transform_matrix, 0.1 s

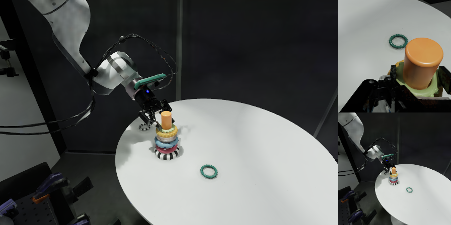R 573 -63 137, 3 -82 -57, -100 -4 0, 62. Camera 193 -485 512, 60 64 -49, 72 -69 -2
matrix: 0.025 -0.999 0.032 0.573 -0.572 -0.041 -0.819 -0.063 0.820 0.002 -0.573 0.137; gripper: 0.062

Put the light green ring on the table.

matrix: 0.025 -0.999 0.033 0.574 -0.573 -0.041 -0.819 -0.063 0.819 0.002 -0.573 0.172; gripper: 0.022
